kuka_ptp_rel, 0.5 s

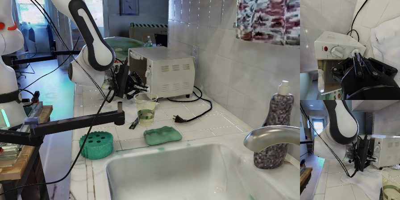R joints -29 16 20 -144 152 131 83, 585 -3 66, 90 24 -36, -29 -28 -92, 11. Camera 366 -1060 429, 21 91 -36, 97 -22 0

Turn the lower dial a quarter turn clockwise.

PTP_REL {A1 -1.45, A2 -5.21, A3 0.35, A4 -4.52, A5 -1.74, A6 -0.45, A7 2.31}
GRIP(26.4)
